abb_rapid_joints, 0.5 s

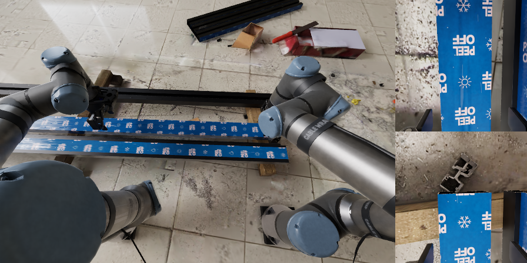R joints -64 -85 -125 -67 94 115, 386 -273 132, -13 1 -99, -99 0 13, 86. L joints -62 -85 -123 -68 94 118, 389 410 144, -13 1 -99, -99 1 13, 86. Camera 72 11 774, 41 1 -91, 3 -100 0
T_ROB_R: MoveAbsJ [-64.3,-85.0,-124.5,-66.8,94.1,115.1], vmax, fine, tool0;
T_ROB_R: g_MoveTo 85.6;
T_ROB_L: MoveAbsJ [-61.6,-84.8,-122.6,-68.5,94.4,118.1], vmax, fine, tool0;
T_ROB_L: g_MoveTo 85.9;

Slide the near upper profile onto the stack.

T_ROB_R: MoveAbsJ [-54.8,-60.9,-129.8,-78.5,91.0,124.8], vmax, fine, tool0;
T_ROB_R: g_MoveTo 86.0;
T_ROB_L: MoveAbsJ [-51.2,-61.9,-127.5,-79.8,90.9,128.7], vmax, fine, tool0;
T_ROB_L: g_MoveTo 86.0;
